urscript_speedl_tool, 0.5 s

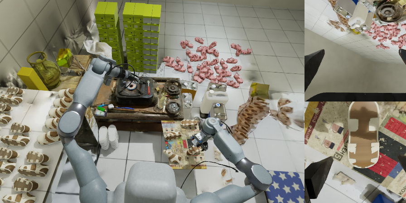R 362 1283 507, -6 100 -4, -57 0 82, 89. L -39 906 795, 74 63 24, -51 31 80, 101. Camera 1338, 2 82 57, 100 -3 0

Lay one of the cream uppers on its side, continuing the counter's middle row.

speedl(in_tool([0.013, 0.002, 0.095, -0.01, -0.01, 0.01]), a=5) # right
rq_move(74) # right
speedl(in_tool([0.001, 0.001, -0.001, -0.01, 0.00, 0.00]), a=5) # left
rq_move(0) # left
